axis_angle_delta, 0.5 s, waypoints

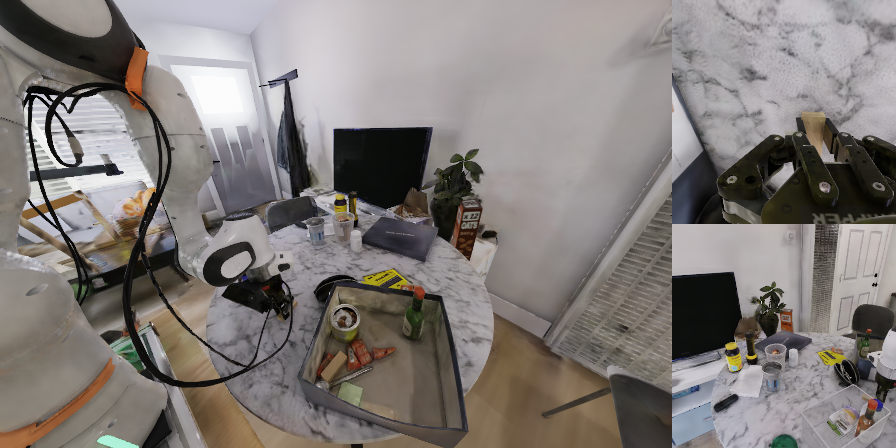R 347 -1 34, 4 -11 -99, -20 97 -12, 25. Camera 156 -430 567, 66 59 -47, 63 -77 -8

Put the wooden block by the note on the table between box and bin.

position: 0.5 -0.9 -1.7; rotation: -0.59 0.75 0.30 1.0; gripper: 0.0
